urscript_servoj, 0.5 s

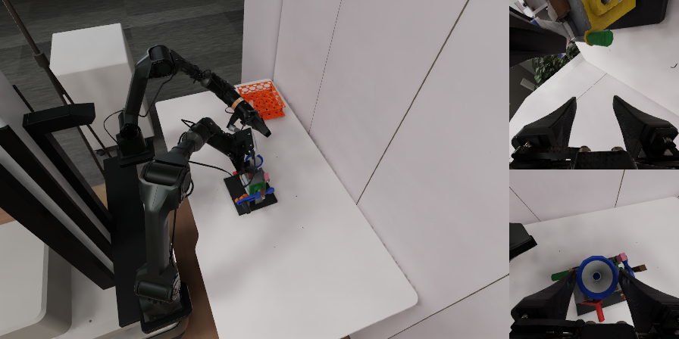R joints 56 118 -90 -48 60 94, 368 -1 164, 63 -15 -76, -24 -97 -1, 71. L joints -3 118 -70 85 -58 77, 456 103 178, 39 -86 -32, 41 48 -78, 60. Camera 134 -627 959, 22 58 -78, 93 -36 0
servoj([0.9757, 2.0587, -1.5640, -0.8294, 1.0469, 1.6336]) # right
rq_move(72) # right
servoj([-0.0454, 2.0653, -1.2212, 1.4890, -1.0187, 1.3418]) # left
rq_move(101) # left

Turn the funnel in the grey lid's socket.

servoj([0.8491, 1.8564, -1.2612, -0.7780, 0.5667, 1.1451]) # right
rq_move(70) # right
rq_move(99) # left
